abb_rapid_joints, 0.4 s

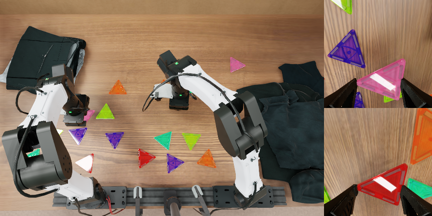R joints 32 124 94 -62 0 -54, 341 -41 43, -3 -3 -100, 100 -8 -3, 62. L joints 12 101 64 -56 0 -76, 280 314 52, -5 -1 -100, 100 -2 -5, 62. Camera 26 28 899, 32 0 -95, -1 -100 0
T_ROB_R: MoveAbsJ [32.4,123.8,94.0,-62.4,0.0,-53.7], vmax, fine, tool0;
T_ROB_R: g_MoveTo 61.9;
T_ROB_L: MoveAbsJ [12.1,101.0,63.7,-56.0,-0.4,-75.8], vmax, fine, tool0;
T_ROB_L: g_MoveTo 61.9;

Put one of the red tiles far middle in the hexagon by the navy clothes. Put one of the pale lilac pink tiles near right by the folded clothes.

T_ROB_R: MoveAbsJ [23.8,125.0,99.0,-64.1,-0.1,-65.5], vmax, fine, tool0;
T_ROB_R: g_MoveTo 55.9;
T_ROB_L: MoveAbsJ [1.2,101.3,65.1,-54.8,0.0,-89.0], vmax, fine, tool0;
T_ROB_L: g_MoveTo 56.4;
